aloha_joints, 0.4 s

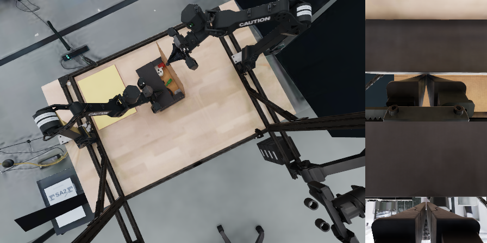R joints -28 75 51 -10 -28 -17, 113 -83 216, -7 86 -50, -100 -8 0, 0. L joints 9 107 37 42 4 2, 58 11 61, 7 -88 -46, 100 9 -1, 0. Camera -201 4 871, 8 -3 -100, -43 -90 -1
[0.162, 1.860, 0.651, 0.733, 0.063, 0.032, 0.00, -0.484, 1.312, 0.896, -0.174, -0.488, -0.302, 0.00]

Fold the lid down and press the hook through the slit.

[0.161, 1.859, 0.655, 0.710, 0.062, 0.032, 0.00, -0.493, 1.302, 0.891, -0.174, -0.498, -0.310, 0.00]
